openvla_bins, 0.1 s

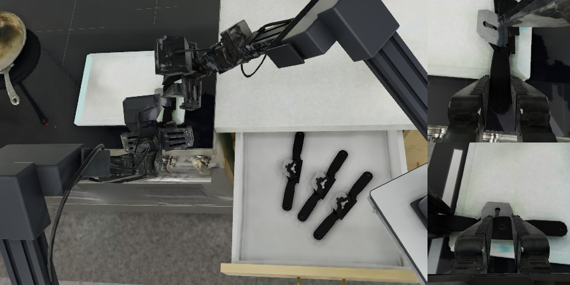R -109 -123 923, -67 20 71, -6 -97 22, 22. L -109 -42 929, 7 -44 90, 99 -9 -13, 24. Camera 850, -16 -35 -92

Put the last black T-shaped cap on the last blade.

128 128 128 128 128 128 63 128 128 128 128 128 128 48
